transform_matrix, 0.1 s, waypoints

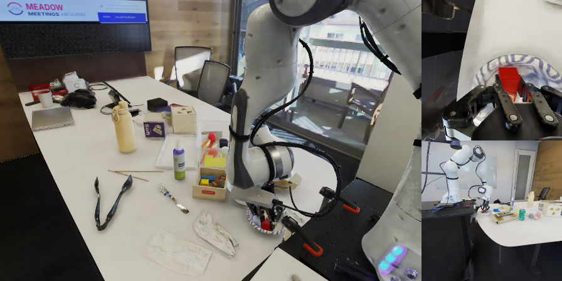R 324 5 27, -26 -5 -96, 95 18 -27, 30. Camera 12 542 648, 67 -58 -46, -65 -76 2
matrix: -0.183 0.947 -0.262 0.324 0.983 0.177 -0.046 0.005 0.003 -0.266 -0.964 0.027; gripper: 0.030

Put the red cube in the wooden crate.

matrix: -0.171 0.947 -0.272 0.322 0.985 0.165 -0.043 0.005 0.004 -0.275 -0.961 0.029; gripper: 0.000
